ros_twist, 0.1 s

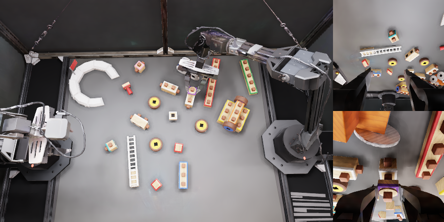R 221 -105 60, -47 16 -87, -31 -95 -1, 31. L -1 289 236, -1 -44 -90, 100 0 -1, 51. Camera -146 0 925, 31 0 -95, -3 -100 -1

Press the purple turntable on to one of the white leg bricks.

right_twist: {linear: {x: -0.004, y: -0.003, z: -0.011}, angular: {x: 0.03, y: 0.02, z: 0.03}}
right_gripper: {position: 0.000}
left_twist: {linear: {x: 0.000, y: 0.000, z: 0.000}, angular: {x: 0.00, y: 0.00, z: 0.00}}
left_gripper: {position: 0.051}
